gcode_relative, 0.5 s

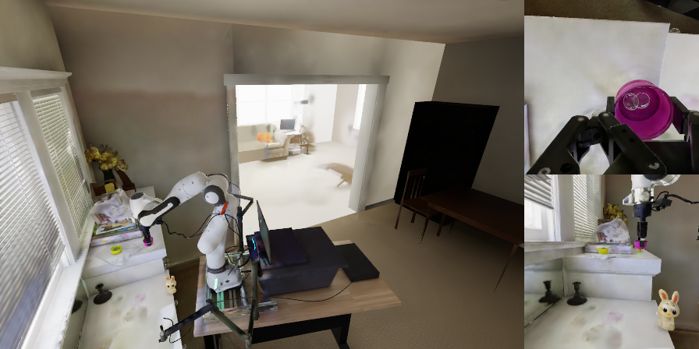R 404 -127 66, 2 -15 -99, -34 93 -15, 58. Camera -70 1235 1011, -16 -91 -37, -98 18 0

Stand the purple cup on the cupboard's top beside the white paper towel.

G91 G1 X-4.3 Y-58.6 Z-0.4 A2.7 B0.9 C0.0 S18.4
